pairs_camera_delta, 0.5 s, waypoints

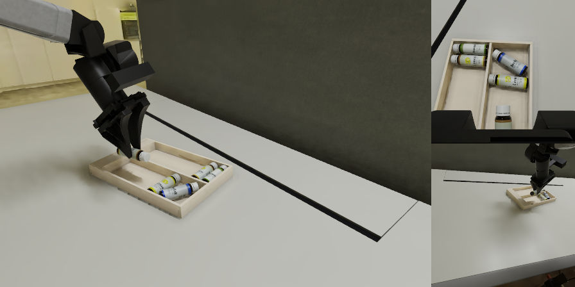R -179 14 617, 55 83 10, -50 43 -75, 20. Camera 349, -1 -90 -43

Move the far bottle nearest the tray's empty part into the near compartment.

position x=-5 y=+4 z=+2 rotation rx=+1.0 ry=+4.5 rz=+1.5 grip=-11
